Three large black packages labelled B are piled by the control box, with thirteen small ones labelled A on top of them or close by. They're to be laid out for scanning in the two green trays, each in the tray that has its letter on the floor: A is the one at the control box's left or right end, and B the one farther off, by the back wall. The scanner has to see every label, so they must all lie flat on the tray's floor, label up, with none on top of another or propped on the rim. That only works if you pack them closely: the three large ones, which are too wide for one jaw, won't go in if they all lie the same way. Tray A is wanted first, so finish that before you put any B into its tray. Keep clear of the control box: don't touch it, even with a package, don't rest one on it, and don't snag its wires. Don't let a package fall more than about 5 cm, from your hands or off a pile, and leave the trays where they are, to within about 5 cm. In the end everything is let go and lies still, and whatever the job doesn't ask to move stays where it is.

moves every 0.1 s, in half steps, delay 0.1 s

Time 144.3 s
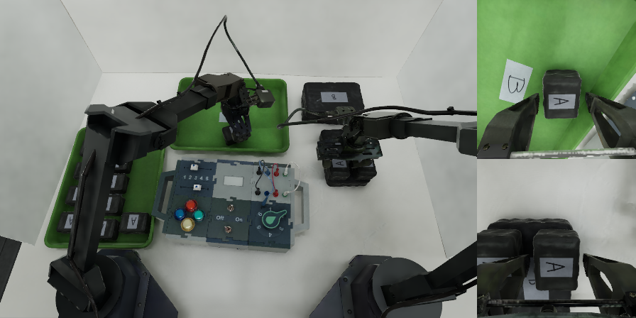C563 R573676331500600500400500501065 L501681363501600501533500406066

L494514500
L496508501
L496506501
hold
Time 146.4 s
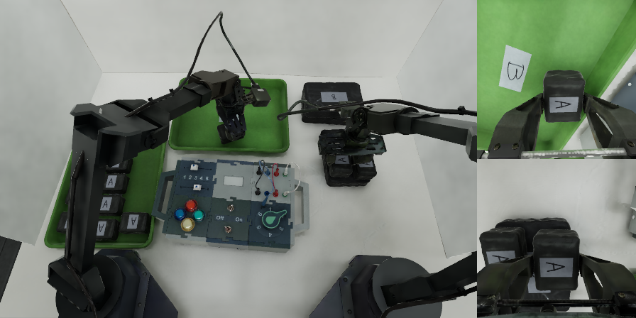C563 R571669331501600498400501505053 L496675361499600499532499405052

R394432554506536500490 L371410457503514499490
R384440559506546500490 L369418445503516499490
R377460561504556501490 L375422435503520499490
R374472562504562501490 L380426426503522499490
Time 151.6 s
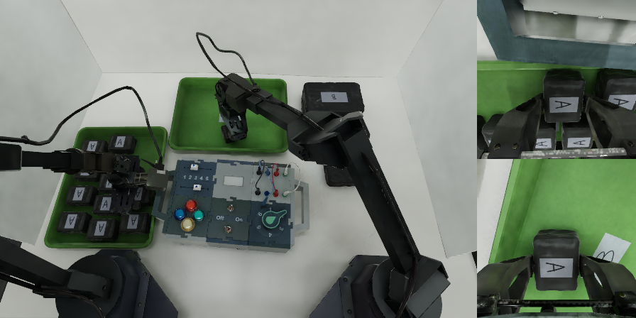C563 R500683365501600500468501595055 L433683314501600501498501400054

hold
R501498496
R503498497
hold
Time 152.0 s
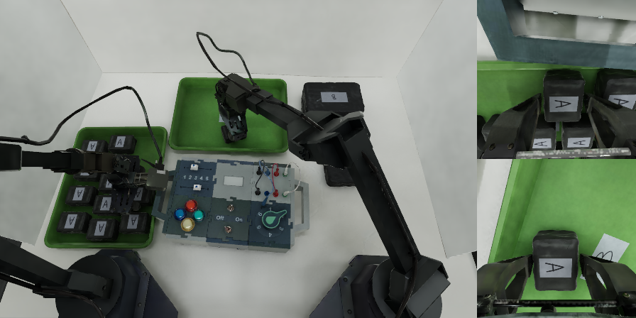C563 R500683365500600500469500595057 L433683314501600501498501400058

hold
R502480501 L502478501
R502460501 L501458503
R522440493500496500500 L514420522501500498500
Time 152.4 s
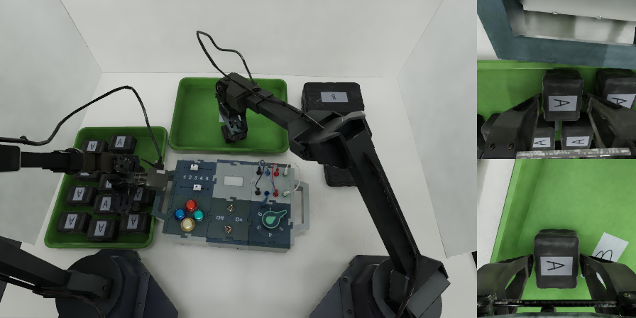C563 R500681365500600500469500595057 L433682313501600500499500400058

R542434483500492500500 L526394541501502496500
R585444468500478500509 L551388573503502486509
R618460459498464499509 L572392597504502476509
R638476451498450499505 L591416615504502463505
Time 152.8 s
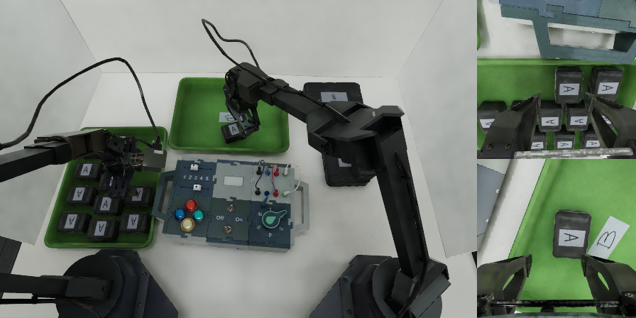C563 R512669360500600500456500590065 L439664322507600499500499400065

R648484448498444499500 L605436624503502455500
R647490443498436499500 L618460622501502449500
R646494441499432497500 L628472619502502446500
R646496441499428497500 L637480610503502444500
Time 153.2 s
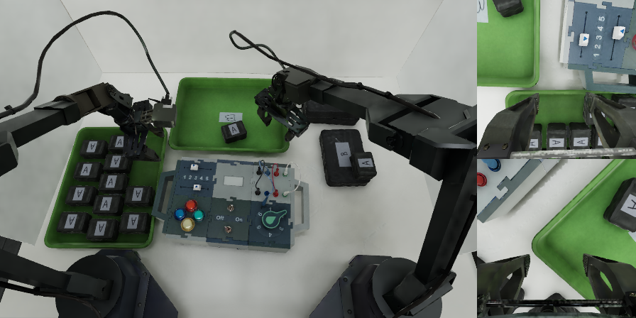C563 R535666352500600500428500570065 L455657340531595499500499400066

R646498441498428499500 L644482603502502446500
R646498441496432499500 L639484587504502453500
R646498441496436499500 L634484572504502459500
R642500440496444499500 L616484556504502470500
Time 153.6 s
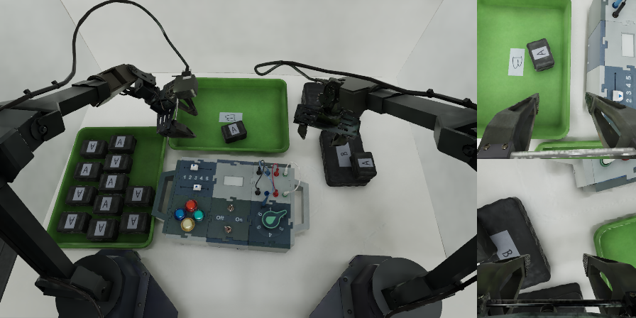C563 R564662341500600501403500525065 L479657357560580499500498400066

R641500441496450499500 L600482548505502479500
R620506447494466500500 L577482535507502487500
R601510455496482501500 L560480529506502494500
R562526469496492501500 L538480520505502498500
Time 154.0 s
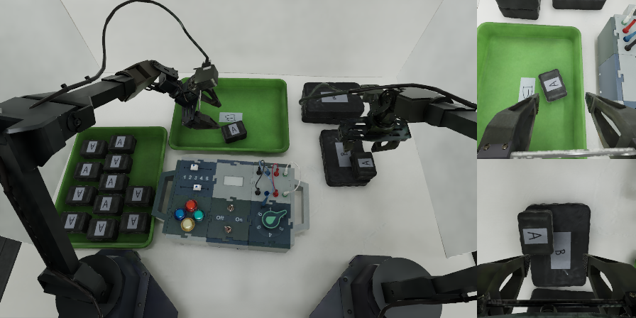C563 R584660334500600502400500502065 L491657362566575498500498400066

R532540482 L523480514505502498500
R510536491494498500500 L514480509505502498500
R501530490493498502500 L511480510505502498500
R500526489493498502500 L510482508
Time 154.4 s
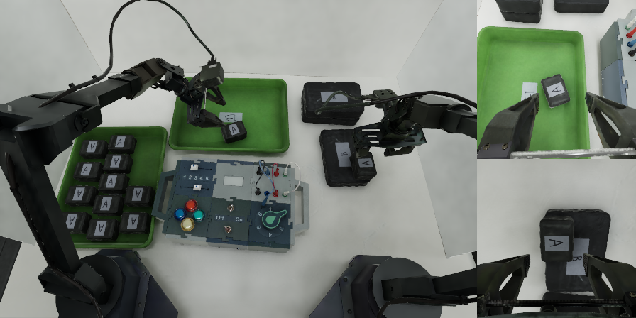C563 R590661332501600504400501500065 L494657363566575498499498400066

R499526491491500501500 L510480508
R499524491491500501500 L509484503
R499524491491500501500 L508486503
R499516496 L505488504
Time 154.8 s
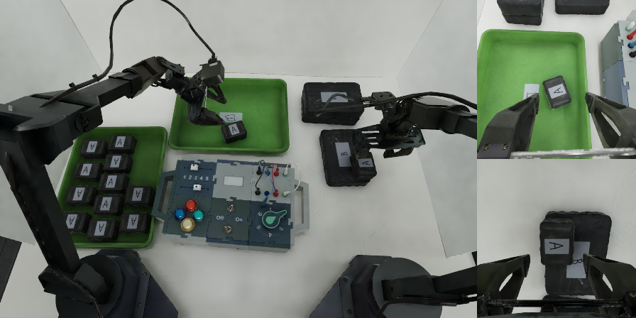C563 R590663331501600501400501499065 L495656364567575498499499400066

R501510498 L503490503
R500504500 L502492501
L499494502
L499494502
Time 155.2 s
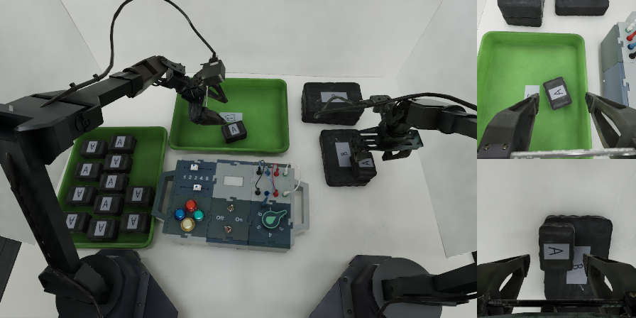C563 R590665330500600500400500499065 L495656364567574499499499400066

R501498504 L502494501
L502494501
hold
hold
hold
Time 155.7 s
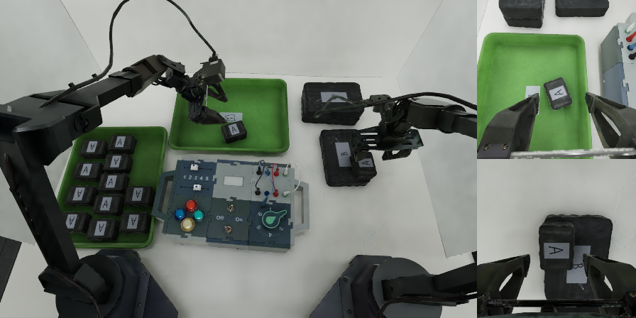C563 R590665331500600500400500499065 L495655364567574499499500400066

hold
R500506500 L501510498498496512500
R501512498 L503520497494490523500
R499518496 L511532498492486542500
R500520494 L515542499489482555500
R499522491 L516550502491480562500
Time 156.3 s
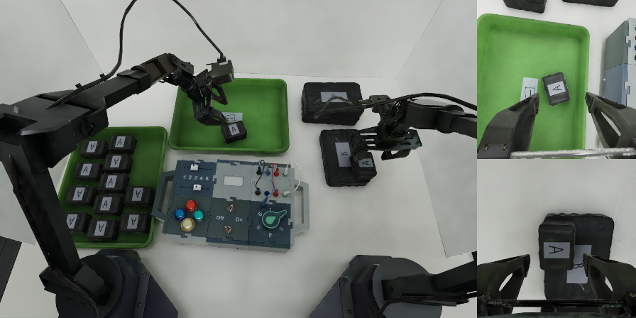C563 R590666331500600501400500499065 L497658364550587500511494401066

R500524489 L513562500492480565500
R500526489 L504564499493480561500
R500526487 L500560500495480557500
R500526489 L495560502498486548500
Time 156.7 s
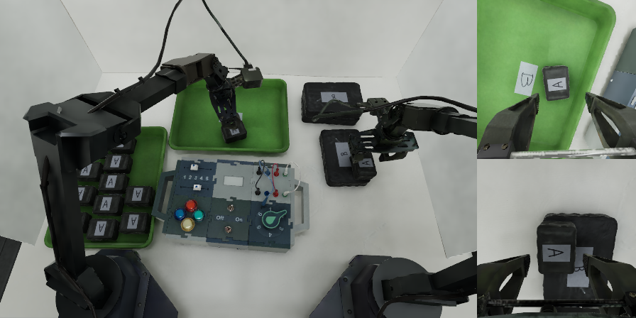C563 R590670331500600501400500499065 L500665364517599501528496404066

R500526489 L495564502499490540500
R500524489 L493570502498494523500
R500522489 L491574501498498512500
R500518489 L490568503
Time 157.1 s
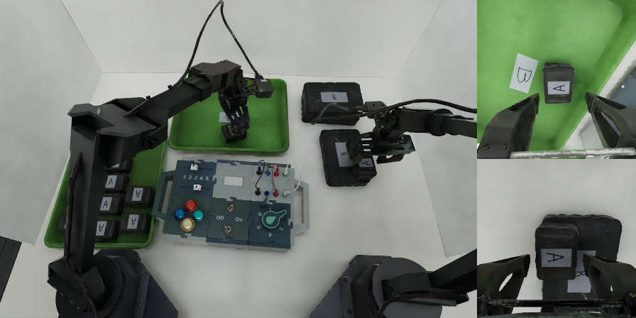C563 R590673332500600501400500499065 L500673364502600501533500406066

R500516489 L490560503
R501514492 L492550504
R501516492 L492542504
R501512490 L492532504
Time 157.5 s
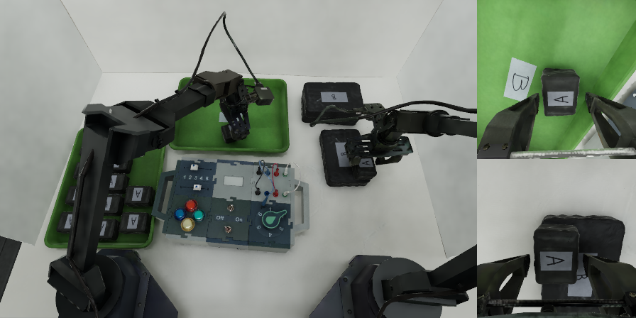C563 R590675332500600500400500499065 L501680365501600501533500406066

R499506491 L491524501
R499504491 L491520501
R499504491 L491518501
R499504491 L491518501
R499504491 L491518501
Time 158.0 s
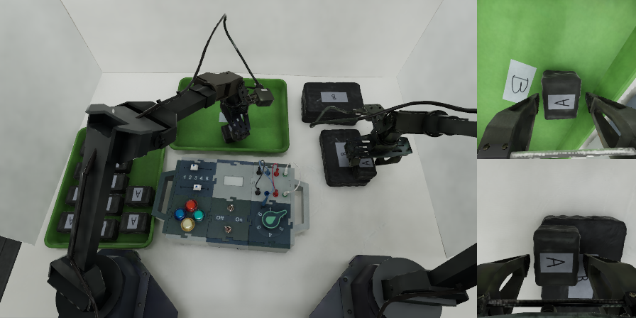C563 R590675332500600500400500499065 L501681365501600501533500406066

R499504491 L491514501
R500504494 L493508502
L496504501
L497504501
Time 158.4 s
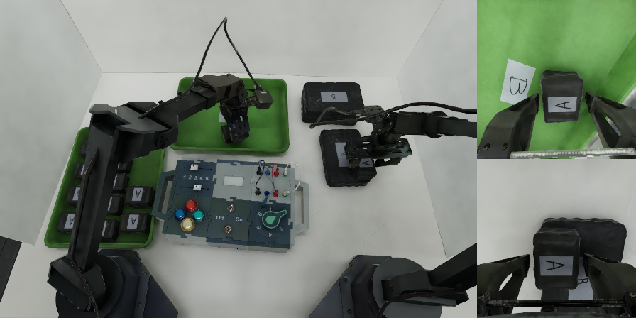C563 R590676331500600500400500499065 L500683365500600500533500405066

hold
hold
hold
hold
R500500500500500500469 L500500500500500500469
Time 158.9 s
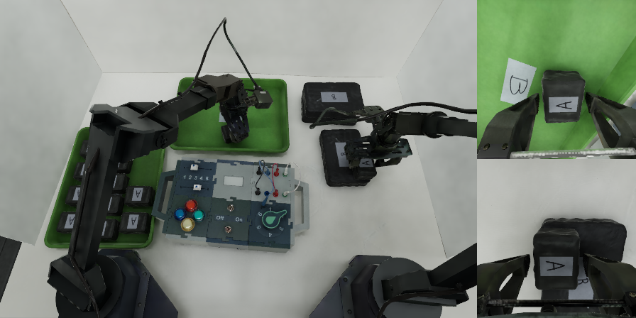C563 R590676331500600500400500499065 L500683365500600500533500406066

R501500498500500500469 L500500500500500500469
R500500500500500500482 L500500500500500500482
R500500500500500500483 L500500500500500500484
R500500500500500500483 L500500500500500500484
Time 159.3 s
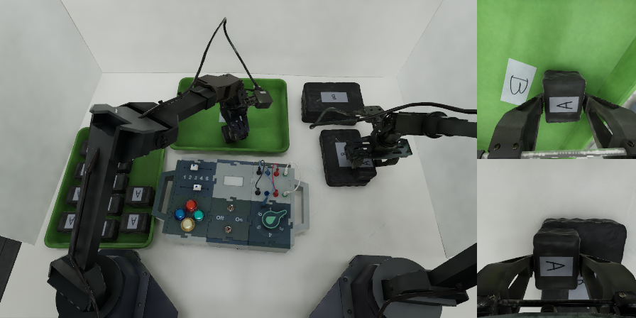C563 R590676331500600500400500499053 L500683365500600500533500406052

L500500500500500500484
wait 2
R500484500 L500482500
R500466500 L500464500
R482448509502502501490 L480432491
R463436521504506499490 L463400485503504497490
R420448542506518500490 L424386469505508498490
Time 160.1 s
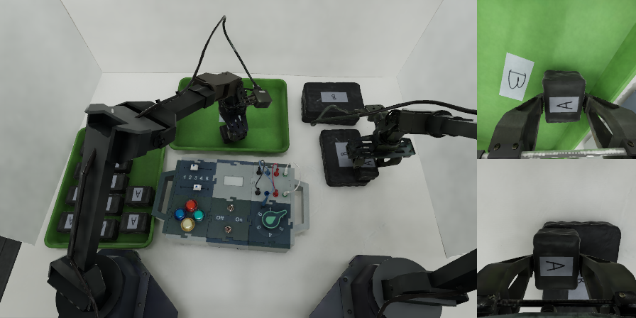C563 R590672329500600497400500502053 L498679363499600499533499406052

R382464558506528500490 L393392454503514499490
R356480566506540500490 L376404442503518499490
R346496565504550499490 L371414438503520499490
R344502564504558499490 L369424433501522498490
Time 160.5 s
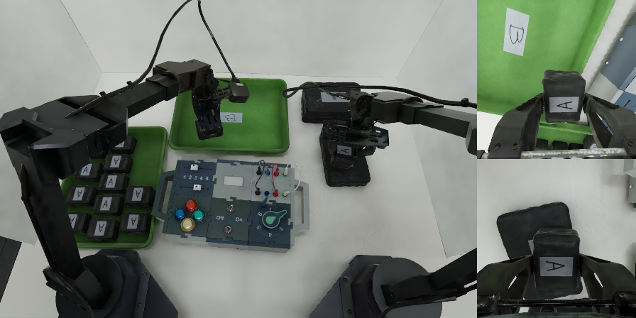C563 R568668339500600499405501531053 L477660354500600500522500403052

R343502566504562499490 L368432430501524498490
R346502565504564499490 L366452430500524500490
R347502561504564499490 L366468428500522500490
R352498558504558499490 L380490432498518499490
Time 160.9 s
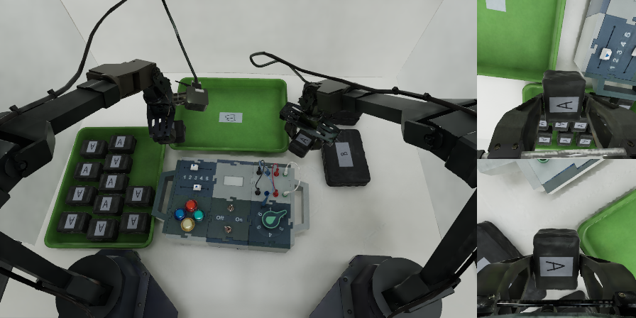C563 R543670349501600499428502570053 L453651343500600501506501400052

R360498555504554499490 L388502438498516499490
R370494552506546502490 L415538447498510499490
R375492547506538502490 L435564456
R385492542504530501490 L461586467
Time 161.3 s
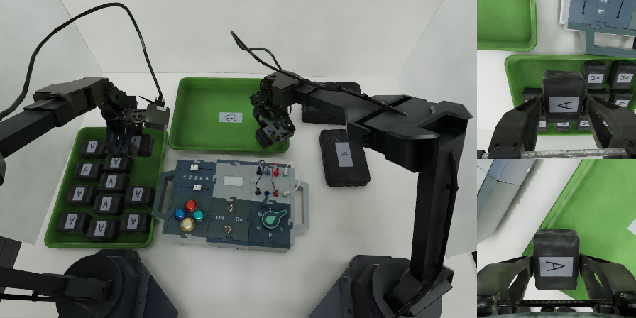C563 R525672356501600498453502588053 L437653336500600502500502400052

R391492538504526501490 L476596477
R403498534506516502490 L490598480494502500490
R411504530506510502490 L496594482494502500490
R430512524 L497582484
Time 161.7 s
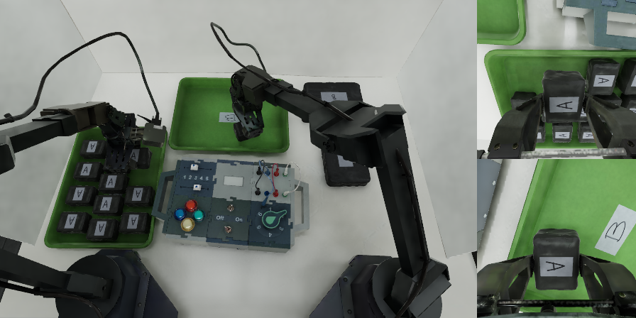C563 R508676363501600498469502595053 L433669335500600503500503400052

R443516518 L498574482
R462516512506496502490 L498562482494502500490
R472514507506496502490 L498554482494502500490
R476504507505496504490 L500542483494502500490
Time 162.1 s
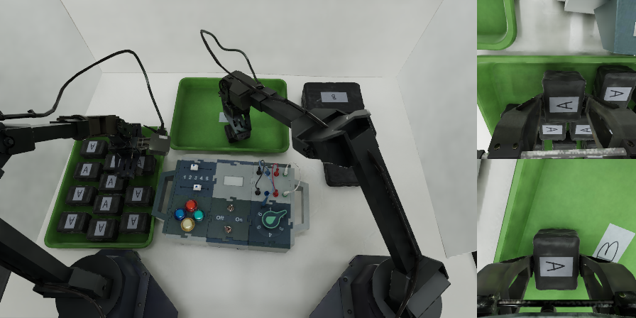C563 R503683364502600498470503595053 L433678335500600503499503400052

R478496507505496504490 L498536480
R480494502 L498524480
R481494500 L498518480
R483494500 L498514480
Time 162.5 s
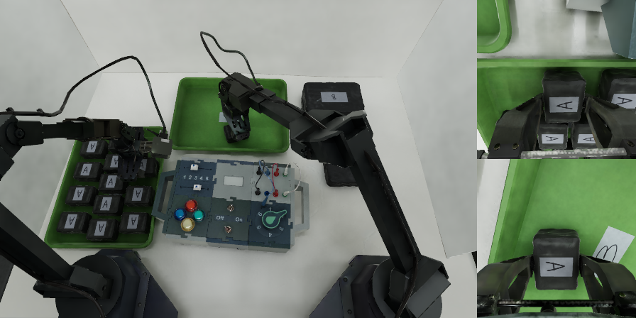C563 R503684365501600498470502595053 L433681335500600503499503400052

R485494501 L498512480
R485494499 L498512480
R484494498 L498512480
R484494498 L499508485
R485494499 L500504489
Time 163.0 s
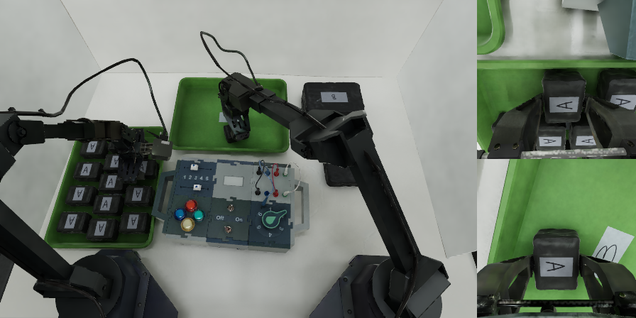C563 R503684365501600499470502595053 L433682334500600502499502400052

R484494498 L499502496
R484494498 L501502496
R485492499
R484492498
R484492498
R484492498504496501514 L500500500500500500514
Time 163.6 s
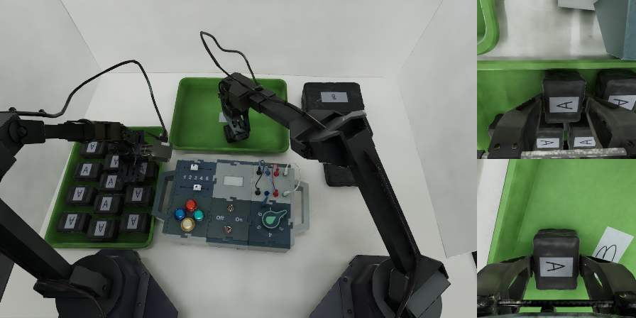C563 R503684365501600499470502595053 L433683333500600501499501400052

R484492498504496501505 L500500500500500500506
R485492499
R485486499
R489486500
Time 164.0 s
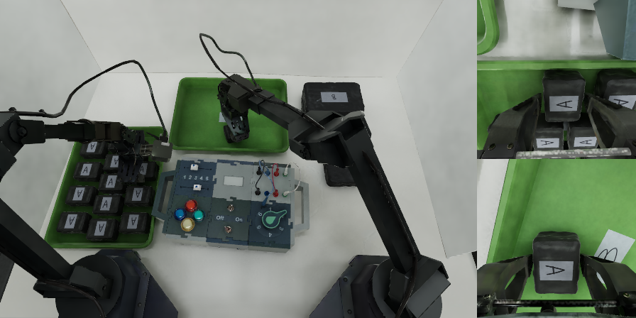C563 R501685365501600499469501595057 L433683333500600501499501400058

R494488504
R496488505
R498468506 L500480500
R498448506 L500460500
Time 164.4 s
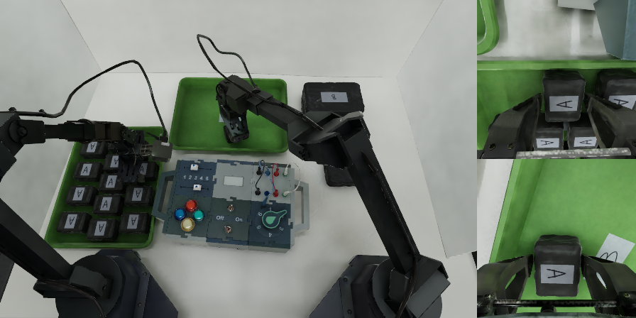C563 R501684364501600499468501595057 L433683332500600500499500400058

R519430500 L515422512503500499500
R540420495503502503500 L529394521504500495500
R587438482502508505460 L555380536505500487509
R627464477500512506460 L575382545505500480509
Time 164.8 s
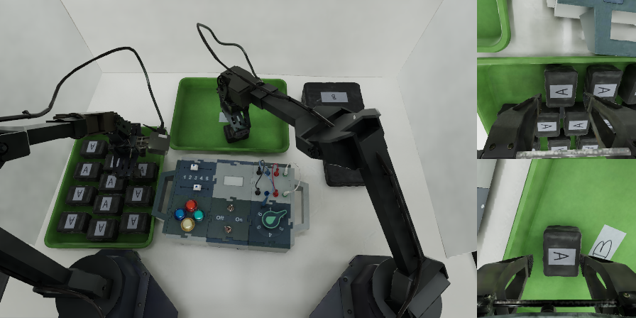C563 R504675362501600500468500595050 L435671333502600498499498400060

R657484475499518508460 L590408553505500474505
R666494469499522510476 L597434557505500468500
R664500462498524512491 L617460566505500455500
R659504458498526512500 L633478574502500446500
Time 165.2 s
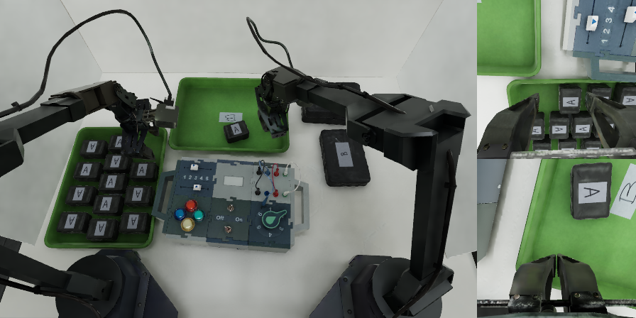C563 R529671358495600501477498597000 L450658341519598499499499400066

R659506458497526514500 L644486578502500441500
R659506456497528514500 L649486578500500439500
R658508456495528513500 L637486574502498446500
R653508456495526513500 L627486566501498454500
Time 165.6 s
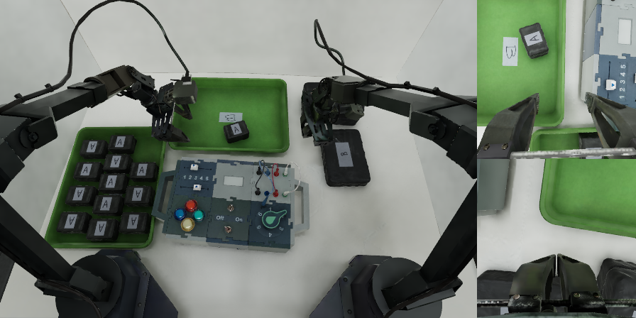C563 R559671351487599502493497600000 L476657354554584499499499400066

R641510454493522513500 L607484557503500467500
R632510457494522511500 L593484550502500475500
R616510460495518509500 L572484538503500486500
R607510461495516507500 L554484527503500492500
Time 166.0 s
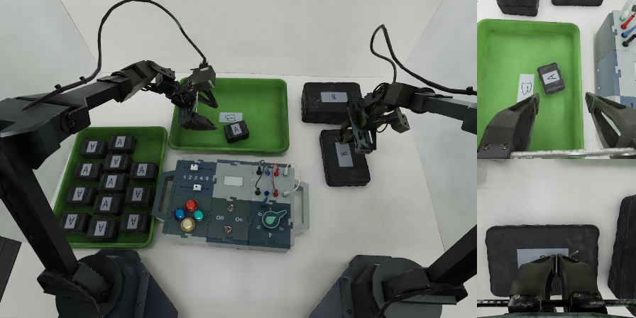C563 R580671346482598503503497600000 L489657361565576499499499400066

R590510466494512506500 L534484518
R581510467494510506500 L521482512
R566510470494506504500 L514484509
R555510475497506503500 L512484508
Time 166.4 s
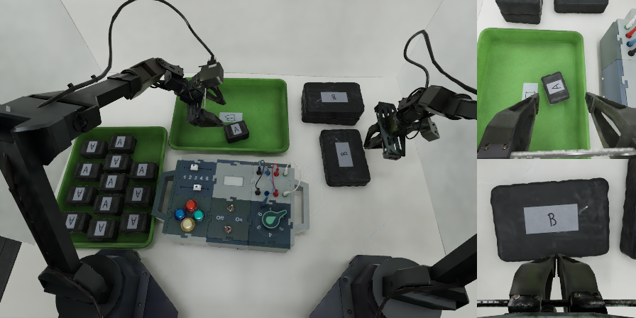C563 R597671341479598503509499600000 L494657363566575498499499400066

R536514481 L510486508
R524518485 L510484508
R513518488 L509486505
R508518488 L508490503
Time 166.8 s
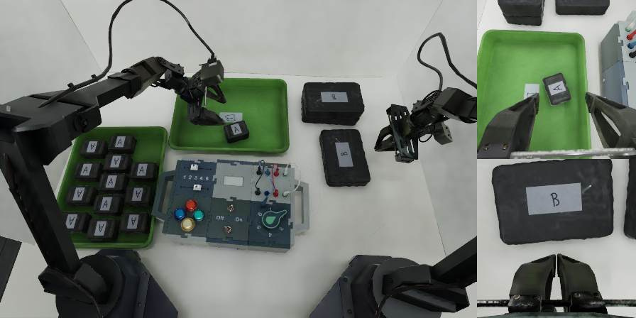C563 R601671340479598504509498600000 L494656364567574499499499400066

R505518487495502502500 L506492502
R505516487495502502500 L502496501
R504516489495502502500
R504516489495502502500 L497496501
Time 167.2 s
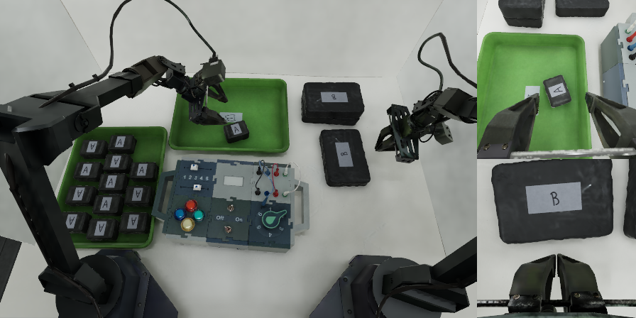C563 R601672340479598504509498600000 L495655364567574499499500400066

R503514491
R503508492
R500504494
R499504496
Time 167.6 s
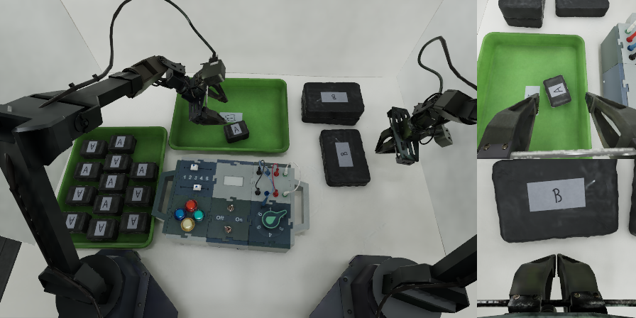C563 R602673339478598503510500600000 L495655364567574499499500400066

hold
hold
hold
hold
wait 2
